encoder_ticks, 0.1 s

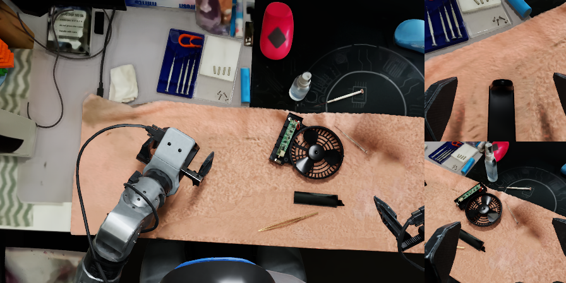R joints 28 -38 -71 -47 35 69 69, 159 -279 199, 74 33 -58, 37 -93 -5, 82. L joints -12 22 -18 -41 -23 74 -1, 270 40 60, 63 -46 -62, -58 -81 1, 82. Camera 110 9 980, 17 -1 -98, -6 -100 0
2369,1614,1238,1512,2441,2834,2828,82,1913,2299,1843,1580,1788,2891,2032,82

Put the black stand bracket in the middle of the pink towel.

2369,1614,1238,1512,2441,2834,2828,82,1913,2299,1843,1580,1788,2891,2032,79
